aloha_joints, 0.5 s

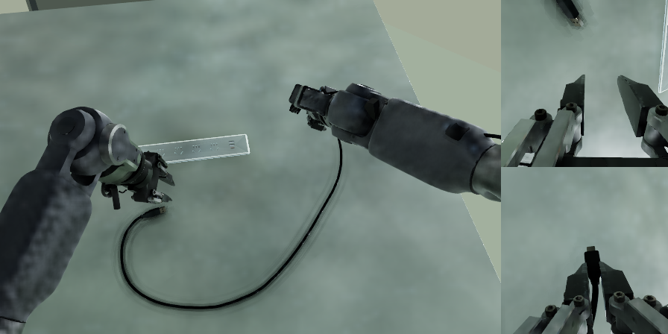R joints 31 67 -90 53 58 -28 -7, 833 -167 74, 71 5 -70, 65 -41 64, 13. L joints 0 -57 18 -77 -155 -10 -85, 631 160 92, 27 -29 -92, 91 -25 34, 30. Camera 94 71 898, 58 -8 -81, -13 -99 0
[0.003, -1.001, 0.307, -1.339, -2.712, -0.171, -1.480, 0.34, 0.545, 1.172, -1.575, 0.934, 1.017, -0.482, -0.121, 0.15]

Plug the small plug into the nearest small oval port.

[0.003, -1.001, 0.307, -1.339, -2.712, -0.171, -1.480, 0.34, 0.643, 1.258, -1.741, 0.995, 0.806, -0.437, -0.229, 0.00]
